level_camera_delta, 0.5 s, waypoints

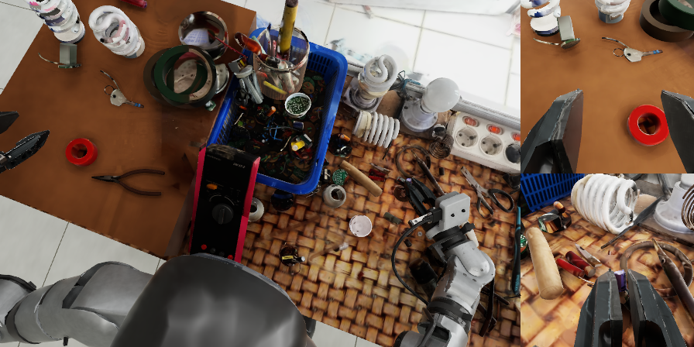R 295 652 126, -35 29 89, 93 1 37, 8. L -353 489 184, 42 52 74, 87 -1 -49, 55. Camera 689, 0 98 22, 100 0 0

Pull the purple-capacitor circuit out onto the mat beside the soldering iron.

R499503499499500501524 L500500500500500500501
